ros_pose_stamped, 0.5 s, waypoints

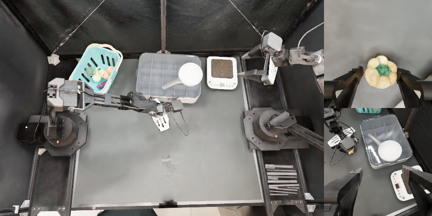R 138 -270 371, 27 74 -62, 95 -32 3, 71. L 54 17 22, 5 -18 -98, 94 34 -1, 64. Camera -271 22 1069, 35 -1 -94, -3 -100 0
right_pose: {position: {x: 0.1384, y: -0.2700, z: 0.3714}, orientation: {x: -0.728, y: -0.529, z: -0.361, w: 0.244}}
right_gripper: {position: 0.0710}
left_pose: {position: {x: 0.0543, y: 0.0173, z: 0.0222}, orientation: {x: 0.571, y: 0.815, z: -0.058, w: 0.074}}
left_gripper: {position: 0.0635}

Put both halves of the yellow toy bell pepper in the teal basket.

right_pose: {position: {x: 0.1384, y: -0.2700, z: 0.3713}, orientation: {x: -0.728, y: -0.529, z: -0.361, w: 0.243}}
left_pose: {position: {x: 0.0558, y: 0.0184, z: 0.0213}, orientation: {x: 0.571, y: 0.815, z: -0.057, w: 0.073}}
left_gripper: {position: 0.0466}
